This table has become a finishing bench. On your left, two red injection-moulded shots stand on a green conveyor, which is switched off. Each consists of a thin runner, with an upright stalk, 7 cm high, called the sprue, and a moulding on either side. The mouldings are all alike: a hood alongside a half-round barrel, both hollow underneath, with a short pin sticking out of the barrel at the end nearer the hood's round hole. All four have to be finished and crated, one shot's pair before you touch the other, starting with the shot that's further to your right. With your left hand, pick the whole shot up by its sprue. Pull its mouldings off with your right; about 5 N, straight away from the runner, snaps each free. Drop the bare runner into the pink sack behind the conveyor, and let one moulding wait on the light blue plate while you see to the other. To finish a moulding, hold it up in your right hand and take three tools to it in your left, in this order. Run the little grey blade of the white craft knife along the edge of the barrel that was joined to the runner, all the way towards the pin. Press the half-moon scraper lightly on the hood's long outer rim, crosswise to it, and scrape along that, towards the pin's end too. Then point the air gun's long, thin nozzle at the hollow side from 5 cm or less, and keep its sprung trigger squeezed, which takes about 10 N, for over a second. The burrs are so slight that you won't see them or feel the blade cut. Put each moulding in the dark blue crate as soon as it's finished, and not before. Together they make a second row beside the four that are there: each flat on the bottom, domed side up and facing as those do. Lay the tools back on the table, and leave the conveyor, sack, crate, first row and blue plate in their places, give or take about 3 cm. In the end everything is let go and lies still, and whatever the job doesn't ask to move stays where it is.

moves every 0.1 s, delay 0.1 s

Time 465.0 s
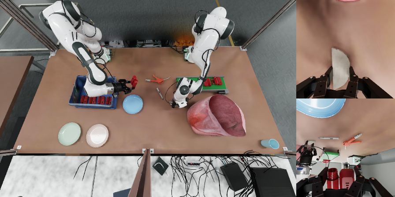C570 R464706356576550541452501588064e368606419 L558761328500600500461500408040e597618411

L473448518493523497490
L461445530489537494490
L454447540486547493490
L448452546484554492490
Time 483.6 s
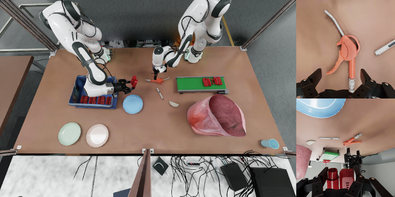C570 R464706356576550541452501588064e368606419 L516748401501600500485500401090e592601441

L497498498
L498499499
hold
hold
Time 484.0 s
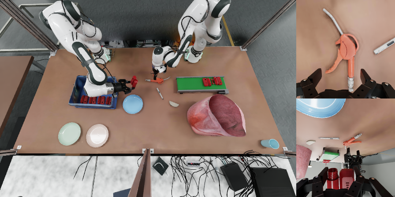C570 R464706356576550541452501588064e368606419 L515748400500600499485500401090e592601441

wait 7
L501502500
L501506500
L501515500
L500524500500499501500
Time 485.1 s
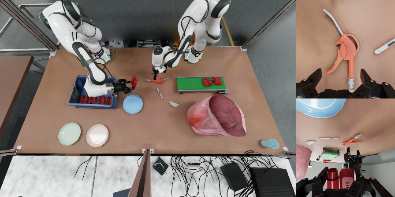C570 R464706356576550541452501588064e368606419 L516748401501600500485500401090e591602440

L498532499
L497536498
L496532498
L495526498
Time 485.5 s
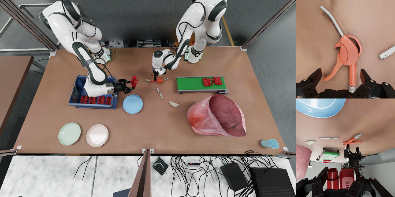C570 R464706356576550541452501588064e368606419 L517756401502600500486501401090e588605437

L494517498
L495510498
L495504498
L496502498
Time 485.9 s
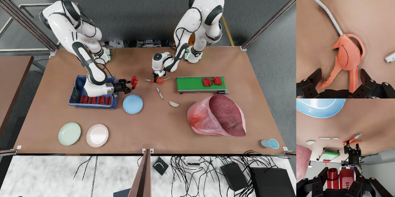C570 R464706356576550541452501588064e368606419 L516763401502600501486501401090e584608435

L496500499
L497500499e497500504
L497500499
L496500500
